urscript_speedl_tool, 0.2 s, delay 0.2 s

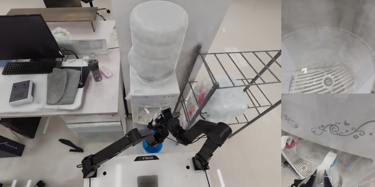R 142 906 447, -34 42 84, 92 -3 39, 9. L 137 1079 483, 7 31 95, 100 2 -8, 84. Camera 947, 0 83 56, 100 0 0

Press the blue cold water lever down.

speedl(in_tool([-0.002, 0.001, -0.002, -0.01, -0.02, 0.01]), a=5) # right
rq_move(231) # right
speedl(in_tool([0.000, 0.000, 0.000, 0.00, 0.00, 0.00]), a=5) # left
rq_move(11) # left
